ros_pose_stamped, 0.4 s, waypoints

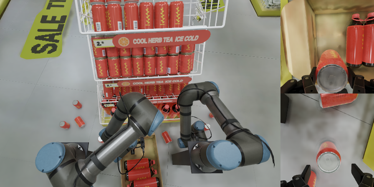R 224 -469 133, 0 0 -100, 97 26 0, 87. L 100 49 282, 0 0 -100, -100 -10 0, 64. Camera -28 -9 1564, 42 -1 -91, -1 -100 0
right_pose: {position: {x: 0.2236, y: -0.4686, z: 0.1328}, orientation: {x: 0.608, y: 0.794, z: 0.000, w: 0.001}}
right_gripper: {position: 0.0871}
left_pose: {position: {x: 0.1001, y: 0.0486, z: 0.2818}, orientation: {x: -0.740, y: 0.672, z: -0.002, w: 0.001}}
left_gripper: {position: 0.0643}

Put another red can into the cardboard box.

right_pose: {position: {x: 0.2193, y: -0.4663, z: 0.0981}, orientation: {x: 0.608, y: 0.794, z: -0.002, w: 0.000}}
right_gripper: {position: 0.0872}
left_pose: {position: {x: 0.0991, y: 0.0425, z: 0.2299}, orientation: {x: -0.740, y: 0.673, z: -0.003, w: 0.002}}
left_gripper: {position: 0.0450}
